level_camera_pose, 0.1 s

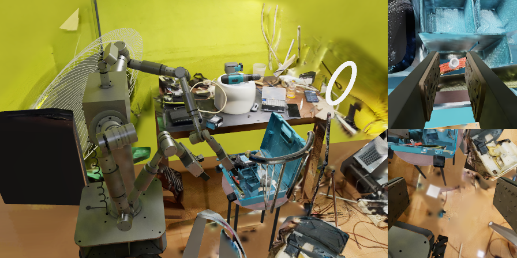R 39 1059 1203, 53 82 23, 40 0 -92, 75. L 222 1295 1484, 54 84 2, 21 -11 -97, 22. Camera 1376, 0 56 83, 100 0 0
R510765551553582523540500408075 L556824621554584502521489403022

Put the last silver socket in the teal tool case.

R510764551553582523540500408073 L555821621554584502521489403021
